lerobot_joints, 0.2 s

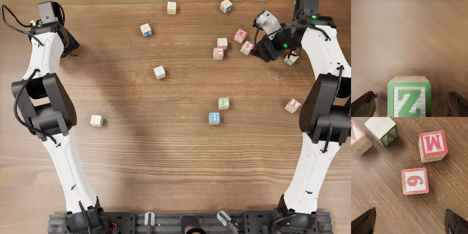R joints -7 135 112 -48 -27 -50, 537 -236 71, 34 42 -84, 74 -67 -3, 59. L joints 13 147 124 -43 -15 -26, 562 427 22, 33 34 -88, 69 -73 -2, 58. Camera 25 27 895, 32 1 -95, -1 -100 -1
{"right_j1.pos": -6.7, "right_j2.pos": 134.8, "right_j3.pos": 112.3, "right_j4.pos": -48.1, "right_j5.pos": -26.7, "right_j6.pos": -49.6, "right_grip.pos": 65, "left_j1.pos": 13.0, "left_j2.pos": 147.2, "left_j3.pos": 123.6, "left_j4.pos": -42.7, "left_j5.pos": -15.2, "left_j6.pos": -26.4, "left_grip.pos": 64}

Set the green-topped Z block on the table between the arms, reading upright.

{"right_j1.pos": -7.7, "right_j2.pos": 138.5, "right_j3.pos": 119.6, "right_j4.pos": -52.8, "right_j5.pos": -29.3, "right_j6.pos": -55.5, "right_grip.pos": 65, "left_j1.pos": 13.6, "left_j2.pos": 147.8, "left_j3.pos": 124.6, "left_j4.pos": -42.0, "left_j5.pos": -14.9, "left_j6.pos": -26.3, "left_grip.pos": 65}
